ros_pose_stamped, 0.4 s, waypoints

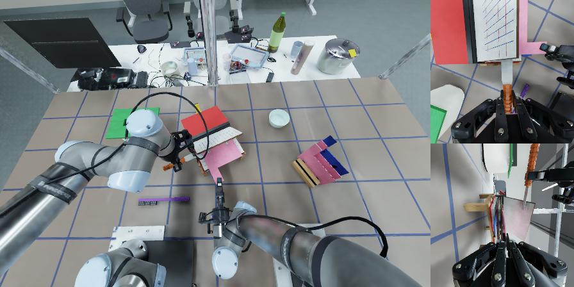R 310 -23 122, 100 3 -1, 1 1 100, 3. L 378 149 206, 0 0 -100, -91 -41 0, 21. Camera 181 -34 810, 42 3 -91, -2 -100 -5
right_pose: {position: {x: 0.3100, y: -0.0233, z: 0.1217}, orientation: {x: 0.495, y: 0.512, z: 0.502, w: 0.491}}
right_gripper: {position: 0.0033}
left_pose: {position: {x: 0.3784, y: 0.1491, z: 0.2059}, orientation: {x: 0.841, y: -0.541, z: 0.001, w: 0.002}}
left_gripper: {position: 0.0206}

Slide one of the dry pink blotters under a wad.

right_pose: {position: {x: 0.3134, y: -0.0229, z: 0.1189}, orientation: {x: 0.492, y: 0.507, z: 0.504, w: 0.497}}
right_gripper: {position: 0.0000}
left_pose: {position: {x: 0.3786, y: 0.1492, z: 0.2061}, orientation: {x: 0.841, y: -0.541, z: 0.001, w: 0.002}}
left_gripper: {position: 0.0000}
